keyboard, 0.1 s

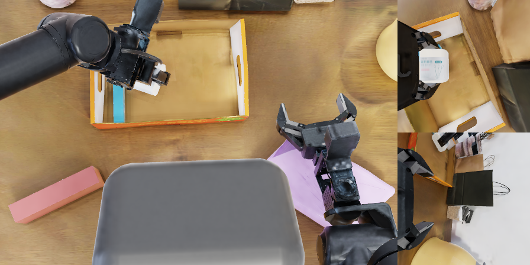R 213 933 277, -17 27 95, 99 0 17, 107. L -119 1017 352, 5 98 18, 94 1 -33, 81. Camera 1082, 0 98 21, 100 0 0

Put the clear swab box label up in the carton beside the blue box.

L> d1 s9 q3 x11
